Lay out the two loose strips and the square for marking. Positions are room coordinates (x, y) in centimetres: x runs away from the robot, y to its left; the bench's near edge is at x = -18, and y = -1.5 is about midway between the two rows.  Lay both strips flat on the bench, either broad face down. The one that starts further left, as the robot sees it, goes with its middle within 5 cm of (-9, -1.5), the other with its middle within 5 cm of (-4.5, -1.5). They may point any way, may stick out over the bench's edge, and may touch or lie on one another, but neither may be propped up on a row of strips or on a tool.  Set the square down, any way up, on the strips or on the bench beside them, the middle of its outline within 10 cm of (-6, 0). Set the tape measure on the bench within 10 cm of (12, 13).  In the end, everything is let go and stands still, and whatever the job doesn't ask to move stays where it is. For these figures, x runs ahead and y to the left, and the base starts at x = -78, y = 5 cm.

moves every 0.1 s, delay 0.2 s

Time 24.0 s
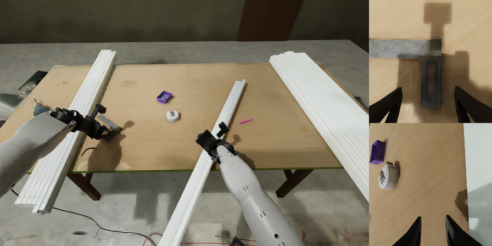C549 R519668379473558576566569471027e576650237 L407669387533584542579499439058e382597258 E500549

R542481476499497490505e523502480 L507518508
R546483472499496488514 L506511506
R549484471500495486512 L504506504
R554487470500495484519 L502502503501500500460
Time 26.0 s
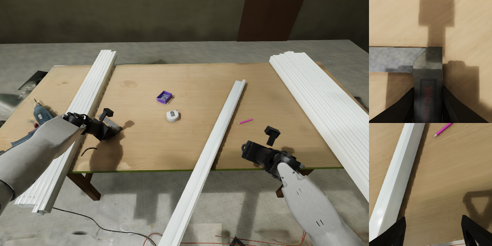C549 R565655354489567574592534482062e609646216 L410678391534584543579500439029e388602264 E500549

L500500500500500500522
L500500500500500500522
L500500500500500500521
hold
L498500499
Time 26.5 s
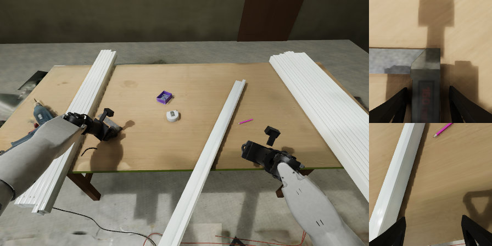C549 R565655354489567574592534482062e609646216 L411678391534584543579499438046e388602264 E500549

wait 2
L499497500
L500493499
L506486498
L510480498
L521475496
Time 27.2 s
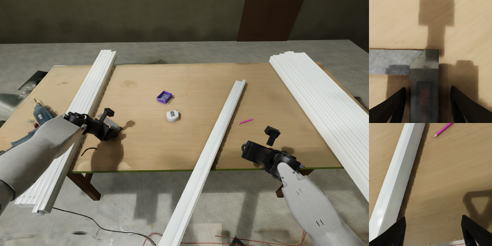C549 R565655354489567574592534482062e609646216 L412677391534584542579499438050e388602263 E500549

L528472494
L541472491500499499500
L548475488
L557481485500498499500
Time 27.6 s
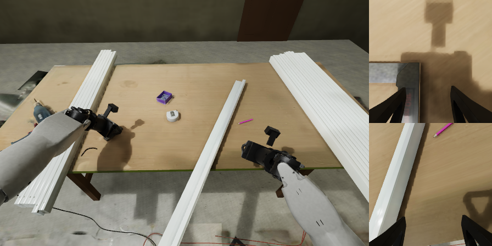C549 R565655354489567574592534482062e609646216 L419669390533584543579500439050e385600261 E500549

L561486484501498499500
L567491482501498499500
L569494482500498498500
L570496481499498498500
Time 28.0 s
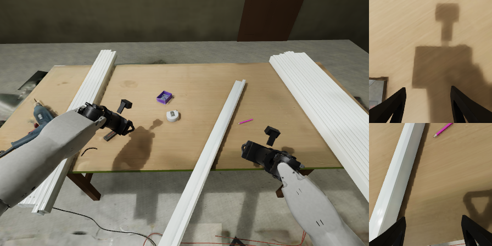C549 R565655354489567574592534482062e609646216 L439660385530583546583501444050e386604259 E500549

L569496483500498498500e519516507
L569495483501498498500e515507512
L568492484501498498500
L563486491503497499500
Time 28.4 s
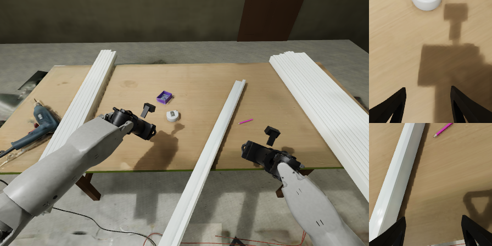C549 R565655354489567574592534482062e609646216 L466660377529584546585500448050e394613259 E500549

L566488490502497498500e529514516
L571493485501498497500e534518515
L571495484501498498500
L569496487501498498500
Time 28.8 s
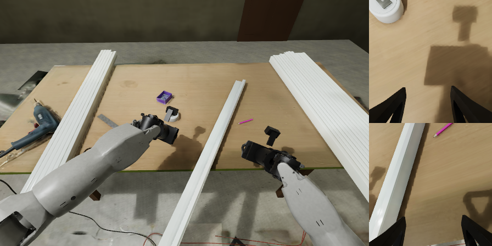C549 R565655354489567574592534482062e609646216 L488658372526583550588501453050e403618264 E500549

L572500483500498497500e544519513
L567501483e538511514
L560500486501499498500
L544494496
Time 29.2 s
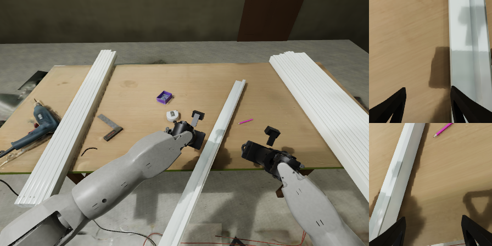C549 R565655354489567574592534482062e609646216 L515659366525582551590500456050e419626268 E500549

L537496496e521497516
L526499496e508489518
L515497500
L502491509
